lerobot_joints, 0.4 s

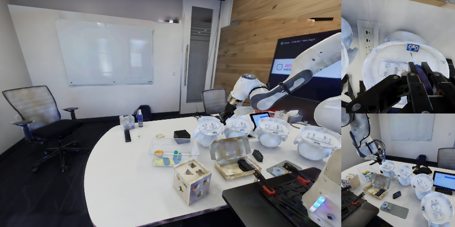R joints -72 39 69 -133 -83 151 50, 580 17 286, 40 1 -92, -14 99 -6, 14. Camera -150 634 655, 89 -29 -35, -29 -96 3
{"j1.pos": -72.0, "j2.pos": 38.7, "j3.pos": 68.6, "j4.pos": -132.9, "j5.pos": -83.5, "j6.pos": 151.2, "j7.pos": 49.5, "grip.pos": 15}

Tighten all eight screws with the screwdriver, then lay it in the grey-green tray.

{"j1.pos": -77.3, "j2.pos": 35.4, "j3.pos": 71.8, "j4.pos": -135.4, "j5.pos": -81.6, "j6.pos": 151.7, "j7.pos": 49.0, "grip.pos": 0}
